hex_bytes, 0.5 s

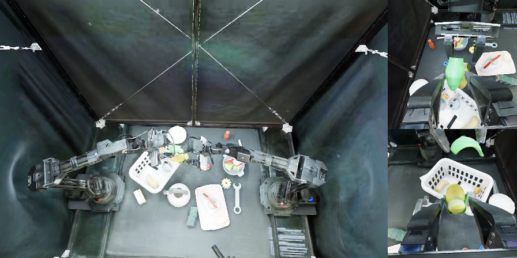R -28 980 351, -85 53 3, 4 0 100, 43. L -80 905 361, 80 58 19, 17 9 -98, 33. Camera 1248, 1 89 45, 100 -1 0

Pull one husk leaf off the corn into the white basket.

8158047FD7FD80A7FBFFF5627227CA7615D392DFFF
